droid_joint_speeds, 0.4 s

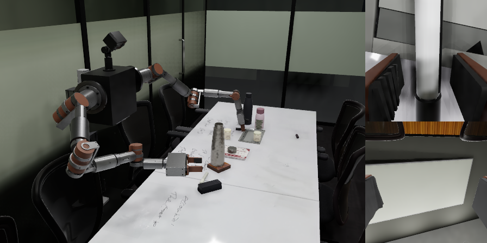R joints -48 31 22 -118 -37 51 -79, 600 -335 250, 95 31 0, -31 95 1, 72. L joints -121 -50 92 -51 -36 74 0, 608 774 17, 24 5 -97, 18 -98 0, 37. Camera 987 -1615 943, -32 88 -34, 94 34 0

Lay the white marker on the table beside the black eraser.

[0.00, 0.00, 0.00, 0.00, 0.00, 0.00, 0.00, 0.00, -0.01, 0.00, 0.00, 0.01, 0.00, -0.01, 0.01, 1.00]
